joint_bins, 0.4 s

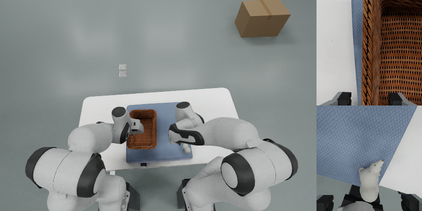R joints 39 -23 -28 -166 -15 125 48, 256 -195 97, -32 -11 -94, 37 -93 -2, 77. L joints -6 -14 -12 -167 -7 153 35, 326 154 86, 0 -1 -100, -3 -100 1, 43. Camera -126 -34 1127, 53 -1 -85, -5 -100 -2

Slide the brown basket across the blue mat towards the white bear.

115 103 129 136 123 104 128 255 129 133 128 128 129 133 128 104
